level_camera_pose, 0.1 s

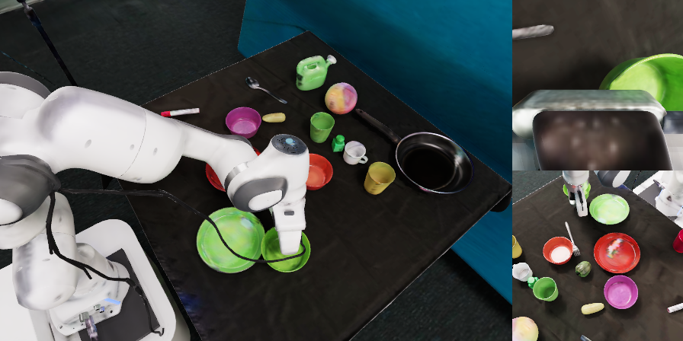R 69 767 312, 2 97 -25, 8 -25 -97, 2. Camera 860, 0 84 54, 100 0 0
R517692328502597475508475403002

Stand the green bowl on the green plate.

R517691328502597476508476403000
